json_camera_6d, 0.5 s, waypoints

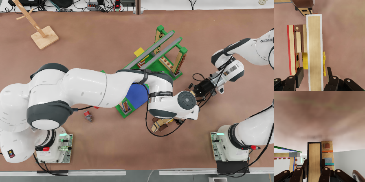R 311 56 1016, -77 61 20, 55 78 -30, 32. L 196 140 920, 5 32 95, 55 78 -30, 51. Camera 1036, -1 -35 -94
{"right": {"position": [0.311, 0.056, 1.016], "rotation": [0.338, 0.125, 0.933, 0.547, 0.780, -0.303], "gripper": 0.032}, "left": {"position": [0.196, 0.140, 0.920], "rotation": [0.836, -0.532, 0.133, 0.546, 0.783, -0.298], "gripper": 0.051}}

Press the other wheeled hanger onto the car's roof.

{"right": {"position": [0.311, 0.057, 1.016], "rotation": [0.342, 0.125, 0.931, 0.549, 0.777, -0.306], "gripper": 0.000}, "left": {"position": [0.200, 0.141, 0.931], "rotation": [0.831, -0.544, 0.118, 0.552, 0.778, -0.300], "gripper": 0.043}}
